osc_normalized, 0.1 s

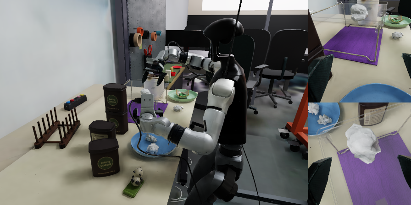R 357 -110 188, 20 72 -67, 96 -27 -1, 85. L 286 108 140, 33 -93 -16, -94 -33 0, 85. Camera -10 859 506, 31 -87 -38, -94 -34 0

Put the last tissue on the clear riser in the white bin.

[0.011, 0.035, -0.039, 0.006, -0.004, 0.012, -0.99, 0.000, 0.000, 0.000, 0.000, 0.000, 0.000, -0.98]
